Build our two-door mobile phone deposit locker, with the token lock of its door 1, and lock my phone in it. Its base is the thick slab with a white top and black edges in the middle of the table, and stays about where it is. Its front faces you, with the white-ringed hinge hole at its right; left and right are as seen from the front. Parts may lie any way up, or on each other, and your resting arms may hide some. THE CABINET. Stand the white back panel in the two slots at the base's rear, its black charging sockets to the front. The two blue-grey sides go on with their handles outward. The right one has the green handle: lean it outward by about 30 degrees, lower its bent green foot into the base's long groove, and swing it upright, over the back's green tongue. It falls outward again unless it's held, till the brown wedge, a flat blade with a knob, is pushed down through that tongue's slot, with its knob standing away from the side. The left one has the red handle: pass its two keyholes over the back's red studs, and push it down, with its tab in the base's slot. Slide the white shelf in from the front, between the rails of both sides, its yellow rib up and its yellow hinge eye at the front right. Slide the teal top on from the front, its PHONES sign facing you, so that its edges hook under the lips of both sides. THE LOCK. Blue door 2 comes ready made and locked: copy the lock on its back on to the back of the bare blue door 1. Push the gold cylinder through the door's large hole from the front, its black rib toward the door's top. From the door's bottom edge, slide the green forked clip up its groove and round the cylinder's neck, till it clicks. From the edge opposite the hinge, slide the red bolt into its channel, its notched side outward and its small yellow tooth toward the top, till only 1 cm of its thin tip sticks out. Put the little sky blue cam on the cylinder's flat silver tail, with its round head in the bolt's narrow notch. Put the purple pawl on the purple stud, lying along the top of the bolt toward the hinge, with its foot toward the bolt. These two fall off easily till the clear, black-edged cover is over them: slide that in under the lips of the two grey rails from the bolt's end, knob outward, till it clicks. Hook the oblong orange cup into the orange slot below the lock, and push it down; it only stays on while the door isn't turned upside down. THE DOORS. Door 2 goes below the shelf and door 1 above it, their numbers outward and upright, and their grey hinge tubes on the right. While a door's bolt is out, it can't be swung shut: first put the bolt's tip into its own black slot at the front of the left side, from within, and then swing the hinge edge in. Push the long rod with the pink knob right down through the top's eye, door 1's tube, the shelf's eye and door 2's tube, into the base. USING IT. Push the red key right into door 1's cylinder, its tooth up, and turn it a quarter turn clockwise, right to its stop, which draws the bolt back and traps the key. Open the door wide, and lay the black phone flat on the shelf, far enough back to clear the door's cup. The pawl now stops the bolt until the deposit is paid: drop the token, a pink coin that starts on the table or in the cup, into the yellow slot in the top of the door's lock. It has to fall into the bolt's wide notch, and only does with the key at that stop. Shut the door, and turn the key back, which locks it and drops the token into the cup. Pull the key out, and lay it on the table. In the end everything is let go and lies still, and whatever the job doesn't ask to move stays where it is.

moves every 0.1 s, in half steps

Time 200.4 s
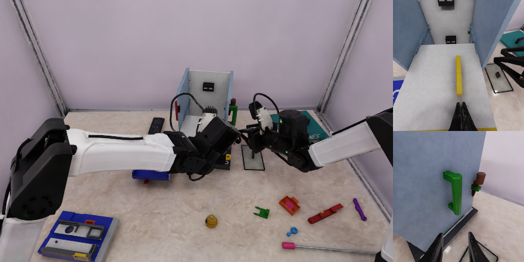C541 R538635409444529578581498559032 L507627386510551585599500488003

R482470533508500507500
R481470531507500506500
R486472526507500506500
R488468521507500506500
R491468518507500506500
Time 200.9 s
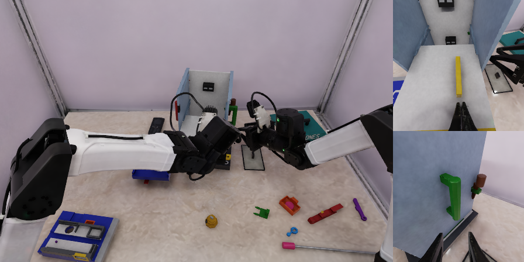C541 R537635411444529578581498558032 L507626386510551585599499488003

R491468518505500506500
R491468518507500506500
R491468518507500506500
R493474514504500505500
R496486506
R499496503
